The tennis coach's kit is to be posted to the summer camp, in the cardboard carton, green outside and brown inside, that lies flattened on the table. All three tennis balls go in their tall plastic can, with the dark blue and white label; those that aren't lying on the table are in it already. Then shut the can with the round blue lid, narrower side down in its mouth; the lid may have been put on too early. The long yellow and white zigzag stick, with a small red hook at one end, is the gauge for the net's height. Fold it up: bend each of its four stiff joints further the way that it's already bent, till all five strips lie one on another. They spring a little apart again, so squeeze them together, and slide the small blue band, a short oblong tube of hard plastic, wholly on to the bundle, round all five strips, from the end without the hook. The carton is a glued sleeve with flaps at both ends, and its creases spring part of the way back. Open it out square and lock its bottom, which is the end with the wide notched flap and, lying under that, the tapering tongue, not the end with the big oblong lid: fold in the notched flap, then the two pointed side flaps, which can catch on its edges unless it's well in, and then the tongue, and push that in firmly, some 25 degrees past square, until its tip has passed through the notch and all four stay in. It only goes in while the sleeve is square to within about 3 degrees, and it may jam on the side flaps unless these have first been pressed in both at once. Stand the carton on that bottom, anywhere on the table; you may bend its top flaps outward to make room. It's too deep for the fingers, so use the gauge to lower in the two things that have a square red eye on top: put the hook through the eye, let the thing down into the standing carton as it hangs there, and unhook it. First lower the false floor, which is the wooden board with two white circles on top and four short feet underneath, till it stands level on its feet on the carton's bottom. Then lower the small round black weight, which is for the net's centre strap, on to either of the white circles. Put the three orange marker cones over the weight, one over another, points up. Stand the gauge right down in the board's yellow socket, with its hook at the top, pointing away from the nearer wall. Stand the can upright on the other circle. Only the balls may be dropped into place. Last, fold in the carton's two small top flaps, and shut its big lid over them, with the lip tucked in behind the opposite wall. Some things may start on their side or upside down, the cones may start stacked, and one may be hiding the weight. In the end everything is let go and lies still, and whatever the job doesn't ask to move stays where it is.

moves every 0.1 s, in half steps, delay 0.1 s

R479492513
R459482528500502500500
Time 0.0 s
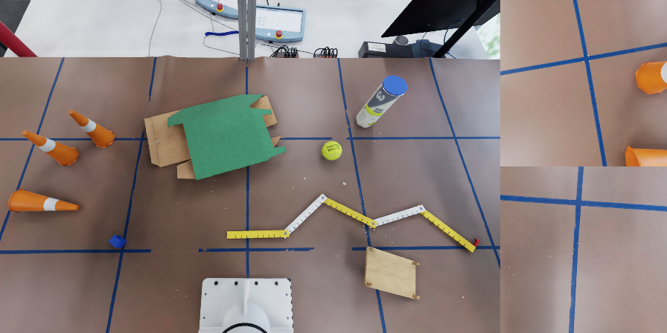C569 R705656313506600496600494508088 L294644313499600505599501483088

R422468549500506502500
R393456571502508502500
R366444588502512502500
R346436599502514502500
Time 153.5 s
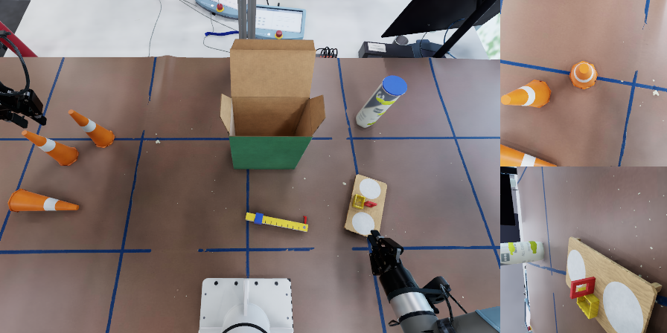C569 R593675266499554584495584446022 L370626329500600500598500521043

R553382578441476475500 L465606658500442500500
R555382580439472475500 L473614623500452500500
R553390576441472479500 L483606579502468500500
R549398570445472482500 L492598546500480500500
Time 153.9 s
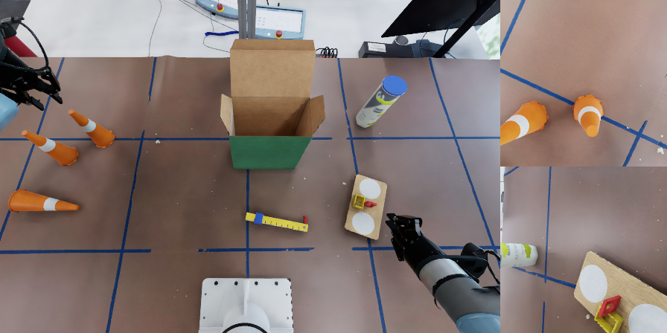C569 R600662275501573568509568427022 L365638349500600500590500544046

R545406564449472486500 L497570524500490500500
R543414560453474488500 L499546512
R541418558456474490500 L500526506
R539420558456474490500 L500514502
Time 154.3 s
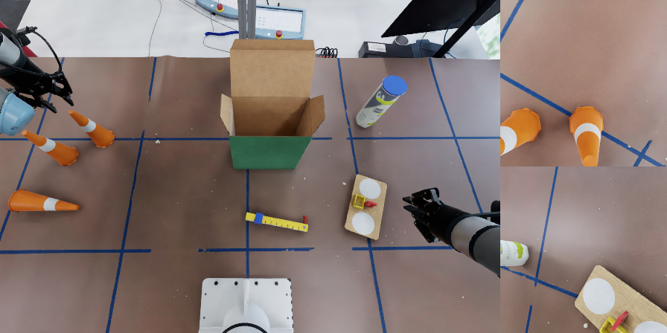C569 R607651284500586550522549416022 L364647353500600500587500550046

R543420560456474492500 L502508502
R545416564456474492500 L502504500
R549408570454474494500
R553402576452474494500
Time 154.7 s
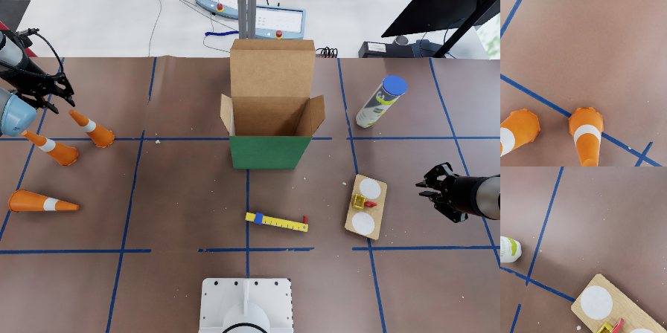C569 R612642291500594533533531411022 L364648353500600500587500550046

R557396580452474496500
R560390584452474498500
R555396580458478500500
R551402574464482502500
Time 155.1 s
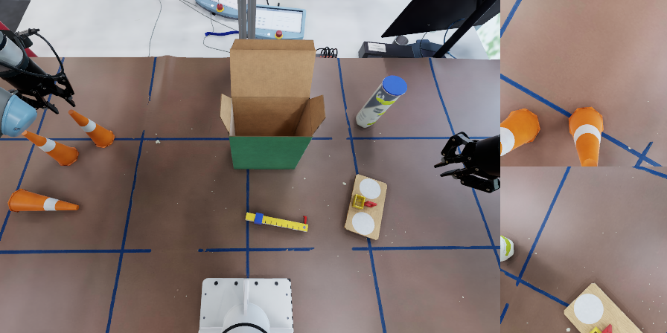C569 R619631300501599513544511411022 L364648353500600500587500550046

R536428552476488501500
R524452535484492501500
R513472519492496500500
R506486510
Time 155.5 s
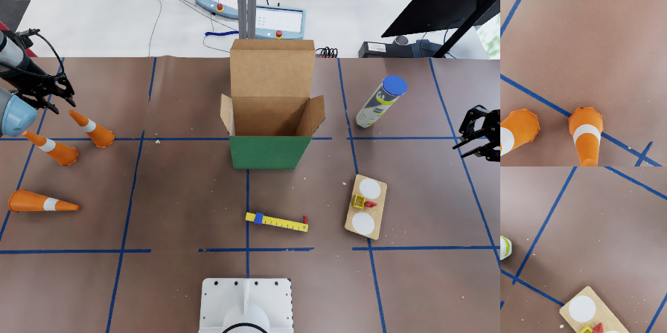C569 R624622307501600501550501413022 L364648353500600500587500550046

R504494506
R502496504
R502498504
hold
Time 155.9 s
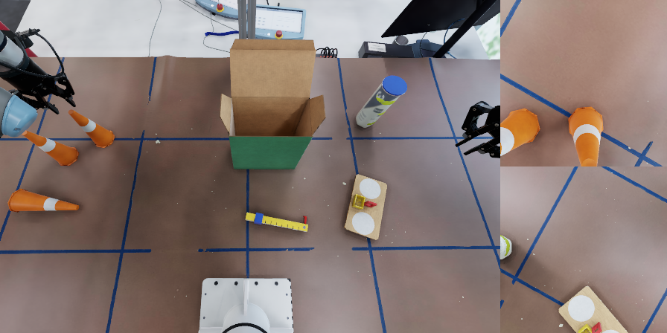C569 R624620307501600500550500414022 L364648353500600500587500550046

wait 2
L500516500
L500534500
L500548500
L500556500
L500552500
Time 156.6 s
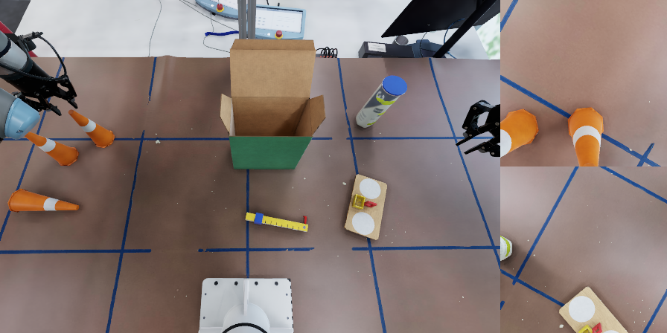C569 R624620308501600500550500413022 L364652353500600500587500550046

L500546500
L498534500
L498522500
L500512500
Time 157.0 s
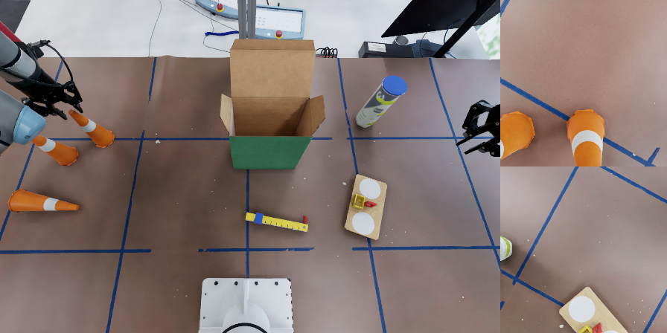C569 R624620308501600500550500413022 L364657353500600500587500550046

L500506500
L500504500500500500460
L500504500500500500460
L500504500502500500460
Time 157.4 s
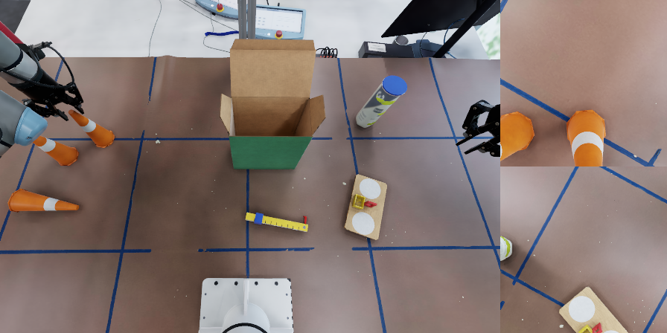C569 R624620308501600500550500413022 L364658353500600500587500550046

hold
L500502500500500500468
L500502500500500500478
L500502498500500500478
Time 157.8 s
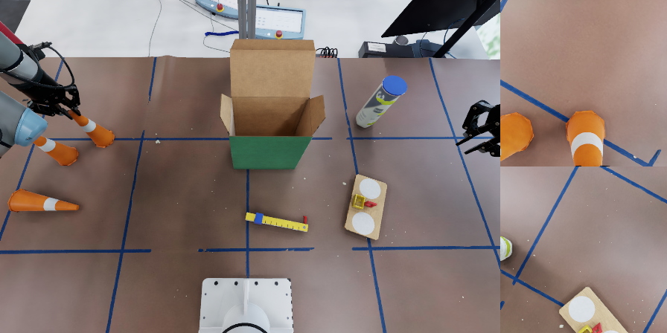C569 R624620308501600500550500413022 L364658353500600501587500550022

L500502498500500500478
L500476498
L500450498
L500414498
L500386500
L534372499500486500490
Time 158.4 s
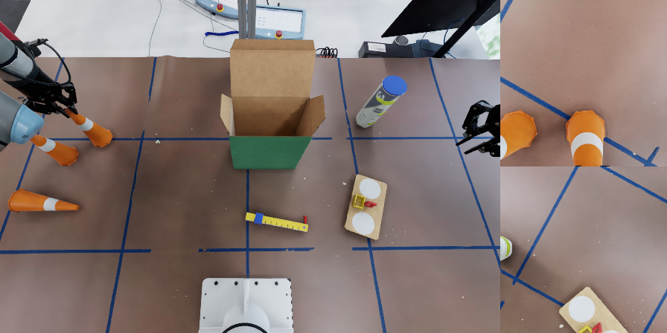C569 R624620308501600500550500413022 L364653353500600500587500550022

L566366495500472500490
L618400489500454500490
L661436483502438500490
L679490482502432500490
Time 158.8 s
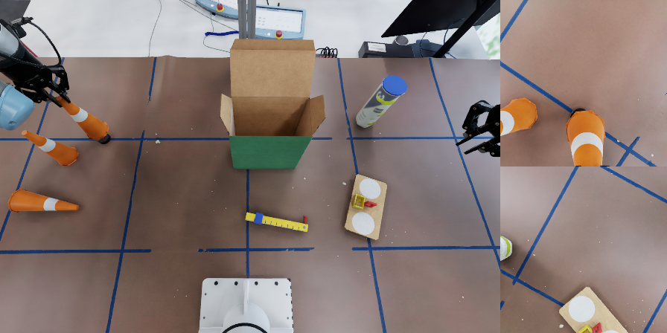C569 R624620308501600500550500413022 L371639352500600500581500559022

L685536480502430498490
L647568484500442498490
L610588487500454498490
L568590493500470500490
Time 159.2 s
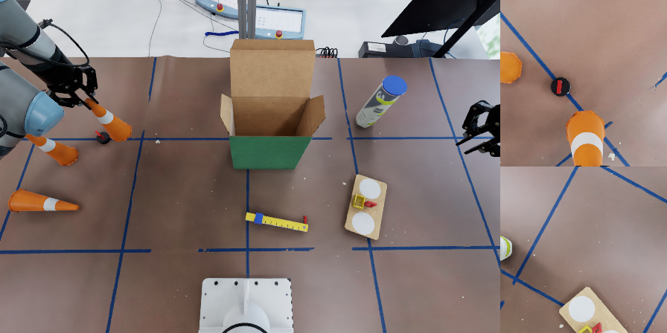C569 R624620308501600500550500413022 L393642350500600501560499580022

L538586496500482500490
L520580499500490500490
L510576500
L504558500
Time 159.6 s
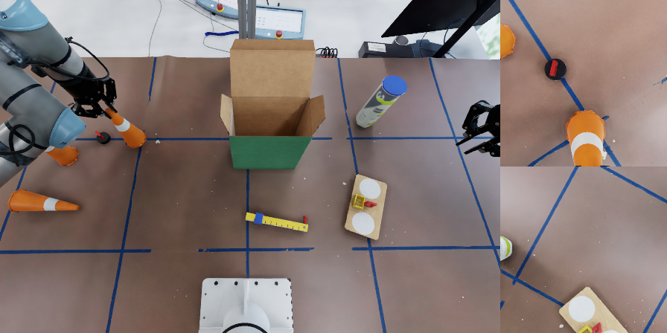C569 R624620308501600500550500413022 L398652350500600501554499584022

L502540500
L500522500
L500512500
L500506498500500500522
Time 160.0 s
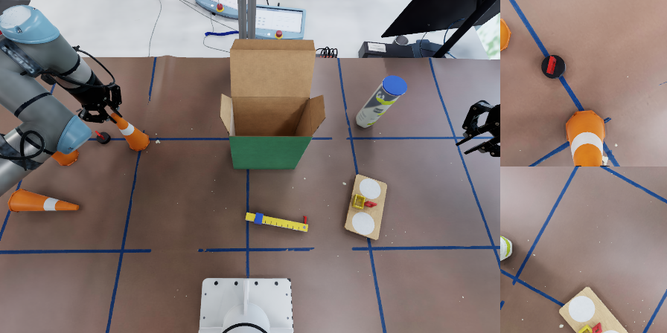C569 R624620308501600500550500413022 L398657350500600501553499585022

L500502498500500500522
L500502498500500500522
L500500500500500500522
L500500500500500500516
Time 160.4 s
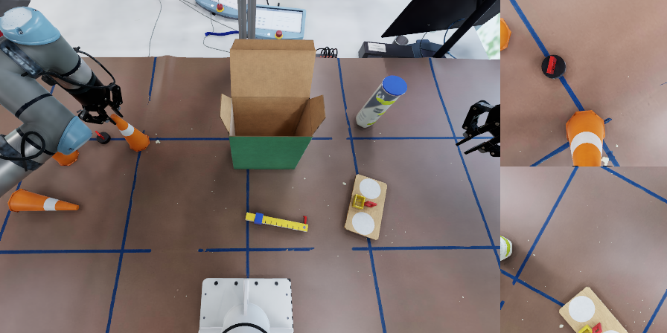C569 R624620308501600500550500413022 L398658350500600501553499585036

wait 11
L500474500
L500450500
L476424503500486500522
L452406506500470500522
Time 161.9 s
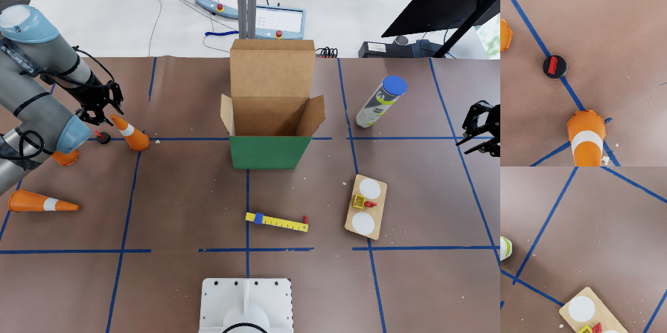C569 R624620308501600500550500413022 L398656349500600500553500585044

L406454510500444500522
L370504512500420500522
L348566513500402500509
L338610515500390498500
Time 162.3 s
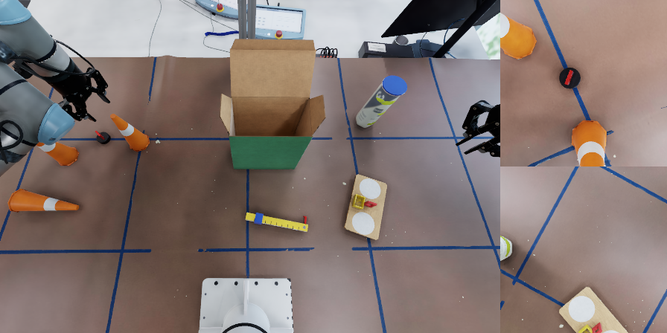C569 R624620308501600500550500413022 L388649350500600500535500594066

L352640512500392498500
L370658512500398498500
L406650506500420500500
L436640503500438500500
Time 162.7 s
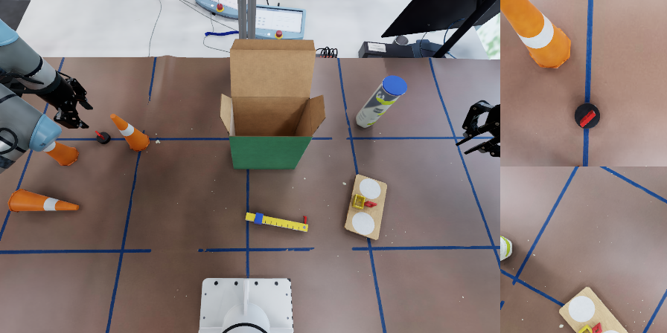C569 R624620308501600500550500413022 L369667353500600501487500599066

L462618500500462500500
L480600499500478500500
L490570498500488500500
L494546498
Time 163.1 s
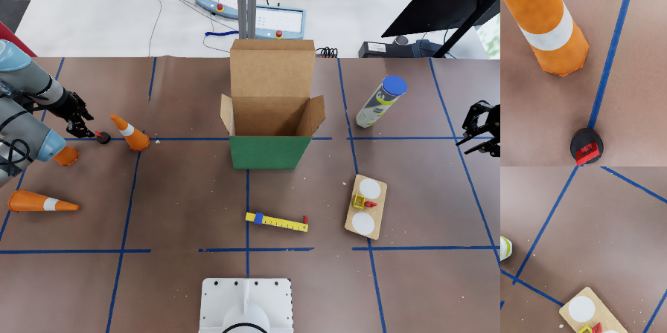C569 R624620308501600500550500413022 L365681353500600500471500596066

L498526500
L500512500
L500506500
hold
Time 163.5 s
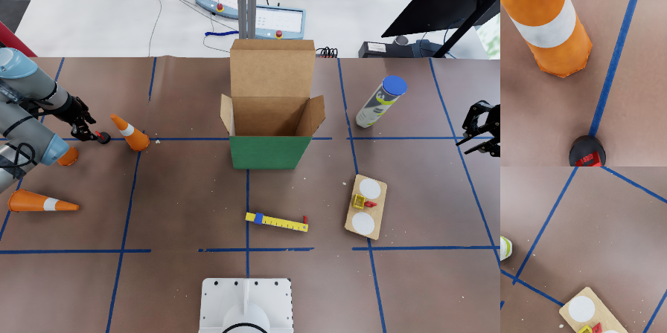C569 R624620308501600500550500413022 L364683353500600500470500595066

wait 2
L502522500500502500500
L502542500500506500500
L502560502500508500500
L502570502500508500500
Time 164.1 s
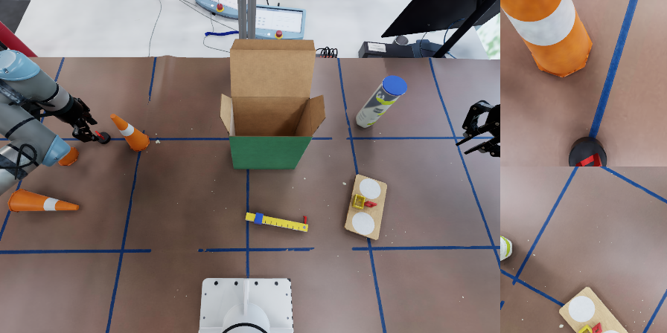C569 R624620308501600500550500413022 L365687353500600501471500596066

L502566500500506500500
L502558500
L500540500
L500524500
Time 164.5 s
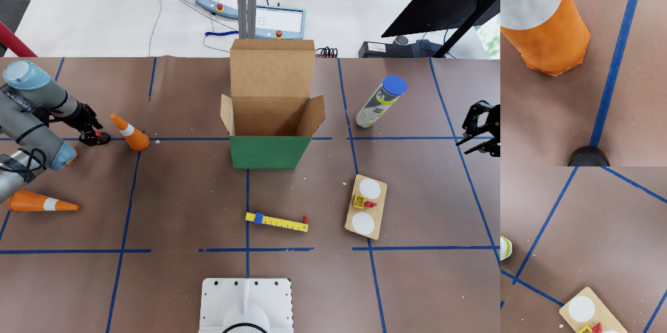C569 R624620308501600500550500413022 L365694353500600500473500596066

L500514500
L500506500
L500504500500500500460
L500502500500500500460
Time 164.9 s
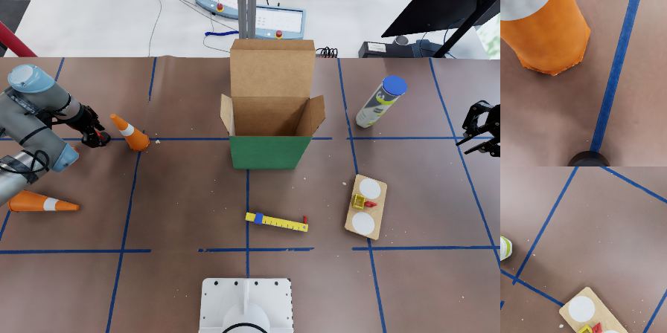C569 R624620308501600500550500413022 L365696353500600500474500596066

L500502500500500500460
hold
L500500500500500500460
L500500500500500500460
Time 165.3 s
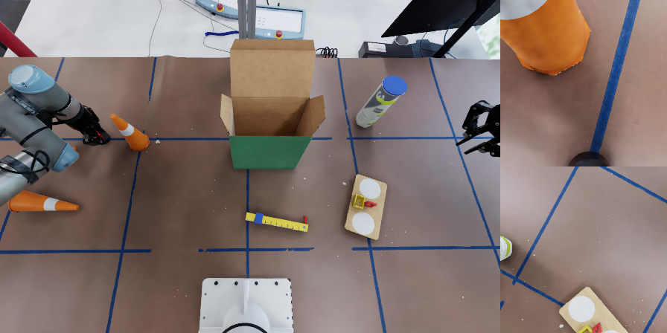C569 R624620308501600500550500413022 L365696353500600501474500596045

L500500500500500500460
L500500500500500500460
L500474500
L500450500
L506412494500502500490
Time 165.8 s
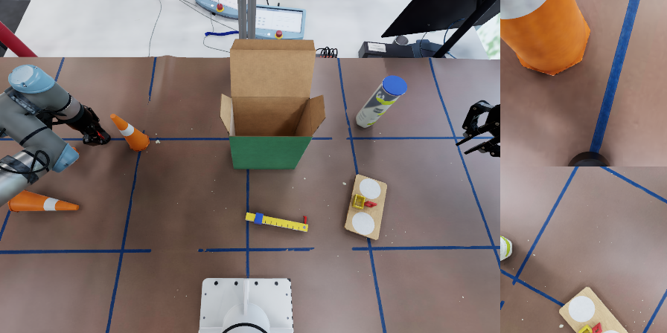C569 R624620308501600500550500413022 L365696353500600500474500596045

L511380487
L544374454500508500490
L575378421500510500490
L607406387500514500490
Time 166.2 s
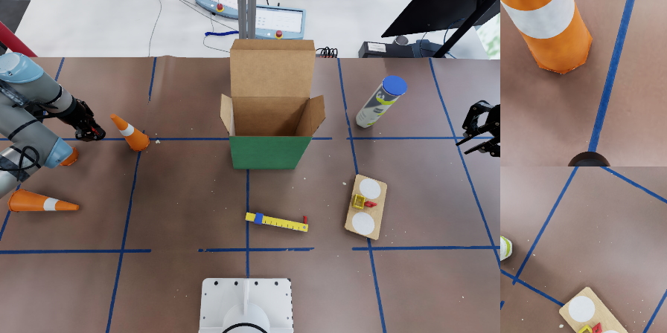C569 R624620308501600500550500413022 L367684351500600500475500597045

L632432364500516500490
L652460355500520500490
L666476355500520500490
L683486374500520500490
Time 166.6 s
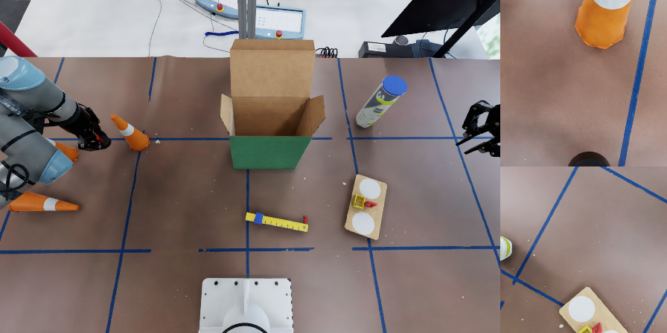C569 R624620308501600500550500413022 L382675336500600500481500598045

L696490392500522500490
L707496429500520500490
L717498461500520500490
L704526487500518500490
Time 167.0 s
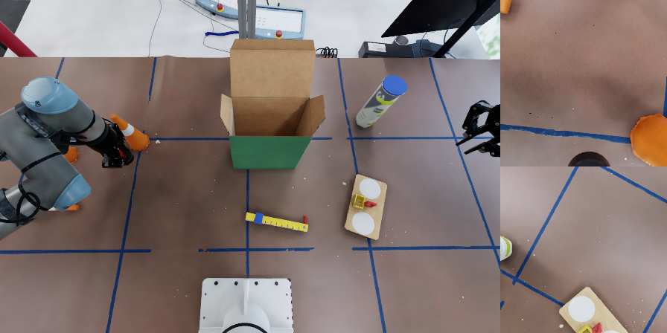C569 R624620308501600500550500413022 L405674323500600500490500599045

L690552504500518498490
L641578510500514500490
L599594510500510500490
L560592507500506500490
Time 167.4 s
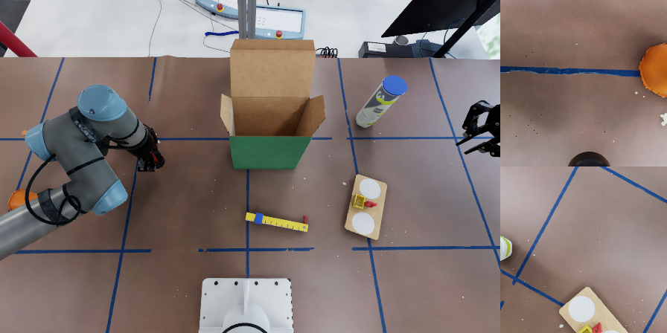C569 R624620308501600500550500413022 L427679323500600500497500600045

L532586505
L516580501
L508574500
L504554500
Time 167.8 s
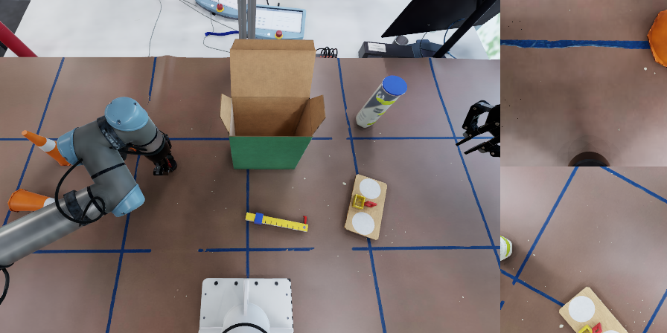C569 R624620308501600500550500413022 L433690323500600500499500600045

L502536500
L500520500
L500508500
L500502500500500500524
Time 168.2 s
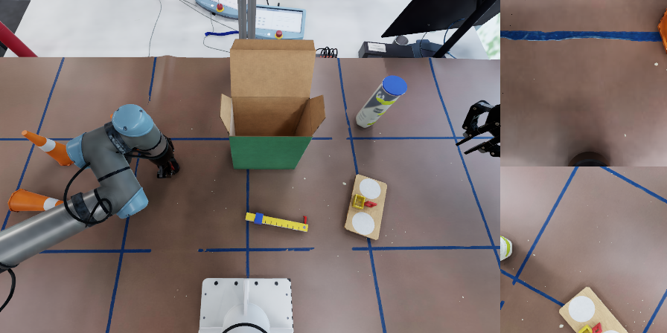C569 R624620308501600500550500413022 L433696323500600500499500600045

L498500500500500500524
L496500498500500500524
L496500498500500500524
L496498498500500500521
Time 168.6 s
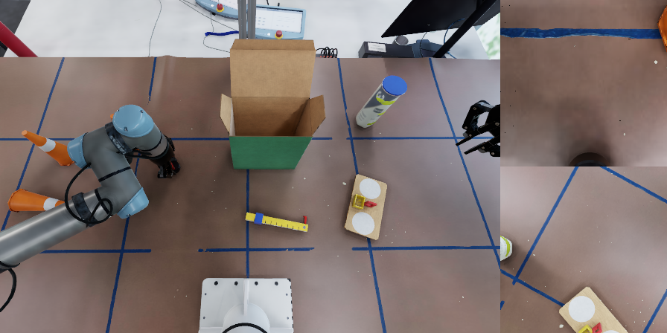C569 R624620308501600500550500413022 L433696323501600500499500600064

L498496500
L498496500
L498496500
L498496498
L498494498
L498494498
L498494498
L500494500
L500496500
L500496500
L500496500
hold
L500496500
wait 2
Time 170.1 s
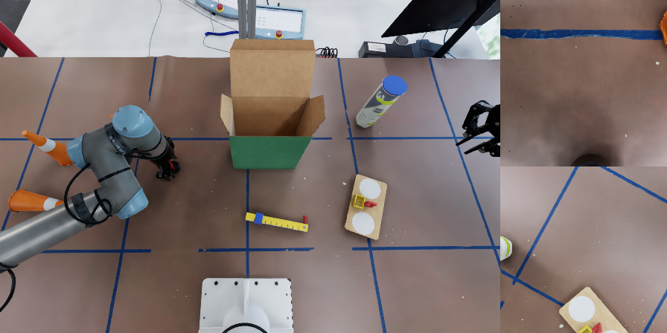C569 R624620308501600500550500413022 L433696323501600501499499600069

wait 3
R500474500 L498474502
R500448500 L500450500
R484416497502502498525 L498414500
R470392493502504496525 L496386498500504500500
R417420486506510492525 L472358491500510500500
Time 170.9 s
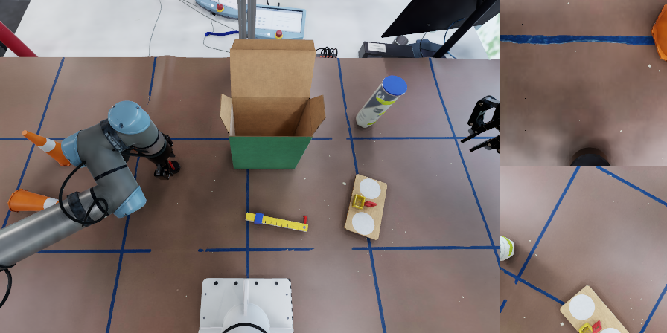C569 R624615308501600500550500413022 L433691323501600501499499600069

R371454478507514486524 L449338484500518500500
R335502471509518482511 L415328476500526500500
R310542466511520478500 L391326469500532500500
R302570464513524473500 L368330464500538500500
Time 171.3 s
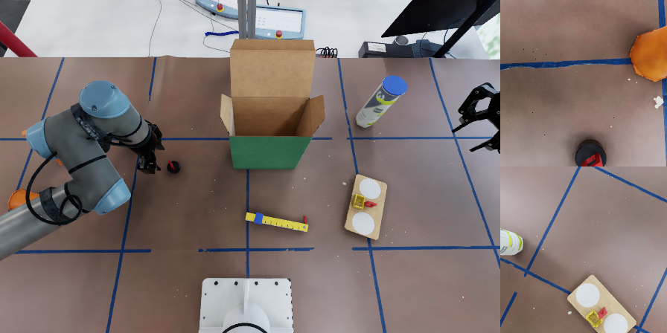C569 R611608306506600502545499411047 L428672322501600500506499600069

R298586463513524471500 L354334458500542500500
R296596463515526469500 L344340457500544500500
R296602461513528467500 L338344455500546500500
R296604461513530467500 L334348453500544500500
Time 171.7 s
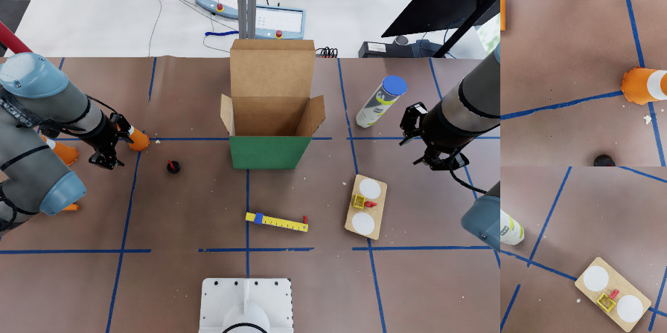C569 R584620302520598506534499406047 L408649317501600500525500597069

R296604461513530465500 L332350453500544500500
R296604461510530464500 L340358455500538500500
R296604459510530462500 L350366456500534500500
R296604459508532462500 L372386461500528500500
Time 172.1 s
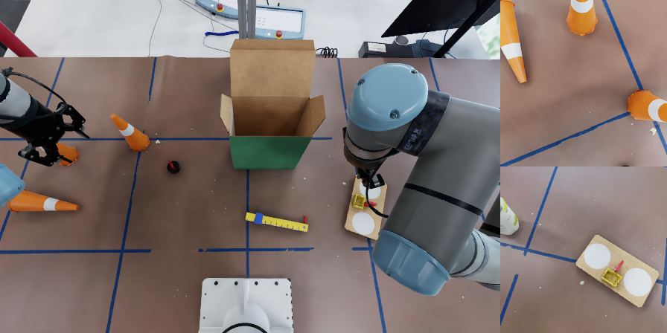C569 R560632298535593507522499402046 L388632312500600500541500591069

R296604459508532462500 L393404469500522500500
R296604459506532462500 L427436477500514500500
R298604459504530462500 L453460486500508500500
R300602459502530462500 L476478491
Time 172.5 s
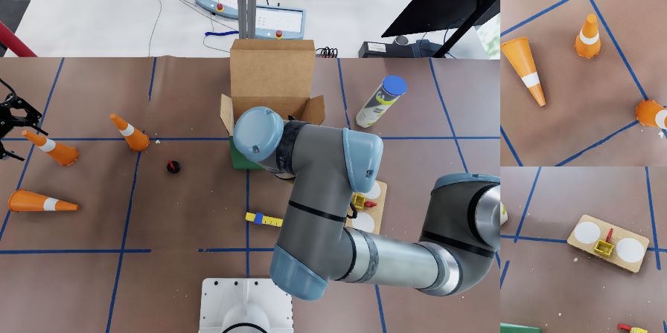C569 R535645293551586504508500400046 L376621308500600500549500587069

R302602458500528464500 L488490497
R308600460501526466500 L496496498
R314598462499526468500
R330598461499522472500
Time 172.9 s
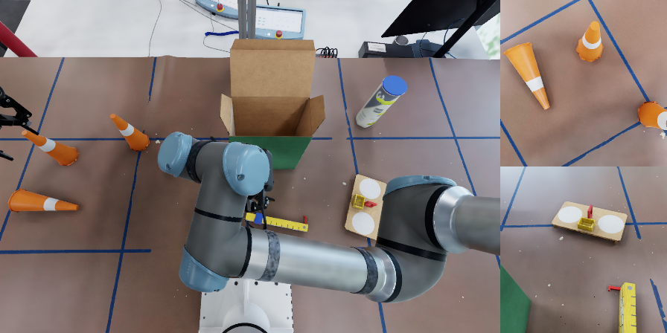C569 R511658289563577497496500400046 L374620308500600500550500587069

R342598463499520474500
R366606462499518478500
R386614461497516480500
R434612463497514484500
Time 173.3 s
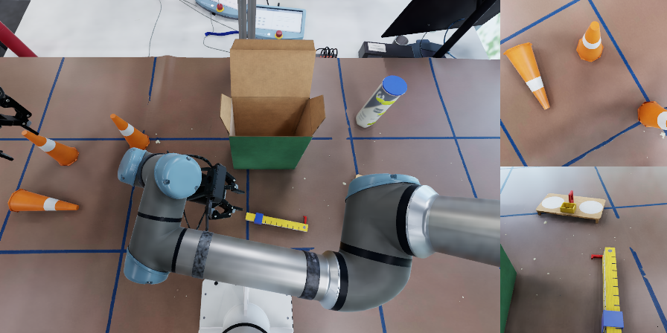C569 R495669286570571492489500401046 L374620308500600500550500587069

R479606467497512486500
R513590473498508490500
R535574478500504494500
R531550485
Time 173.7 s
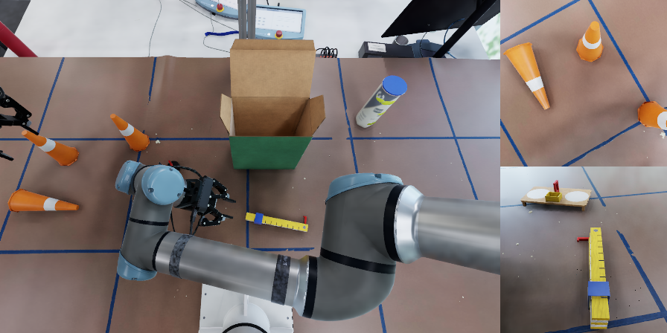C569 R490682282574567488483500401046 L374620308500600500550500587069

R526534489
R516520493
R508510496
R504506498
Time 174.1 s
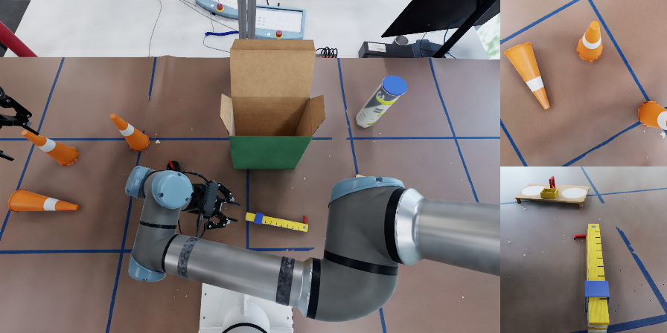C569 R493686281574566487483500401046 L374620308500600500550500587069

R502504498
R502504498
R502502498
R502502498
R502502498
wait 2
R516514495
R532528493500502500500
R546540490
R556548488500504500500
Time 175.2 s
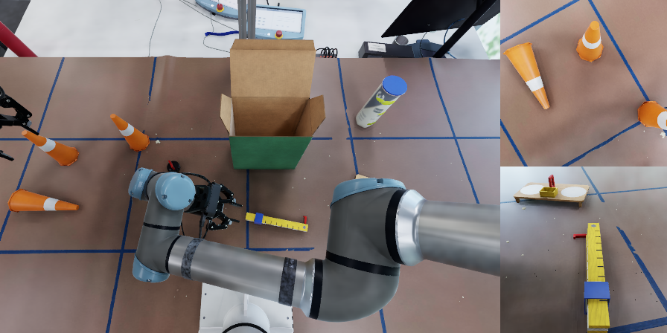C569 R495688280574566487483500401046 L374620308500600500550500587069

R552544488
R544538490
R530526493
R518516495
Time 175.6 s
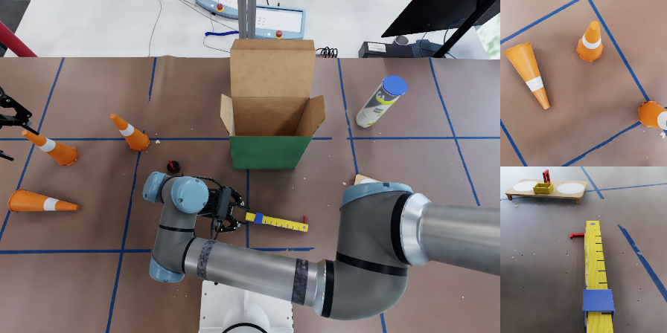C569 R501693279574566487482500402046 L374620308500600500550500587069

R510510498
R504504498
R502502500500500500460
R500502500500500500460
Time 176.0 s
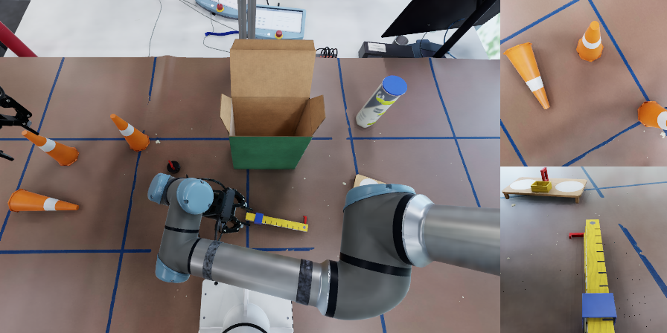C569 R503695278574566486482500402046 L374620308500600500550500587069

R500500500500500500460
hold
R500500500500500500468
R498498500500500500478
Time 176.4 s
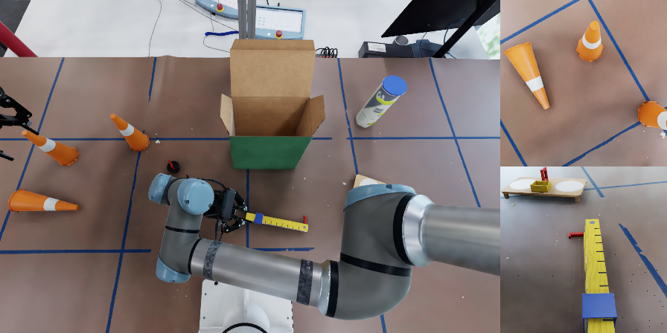C569 R503695278574566486482500402023 L374620308500600500550500587069

R498498500500500500478
R498498500500500500478
hold
R498472500
R498446500
R498404500492494502490
R500372502484488505490
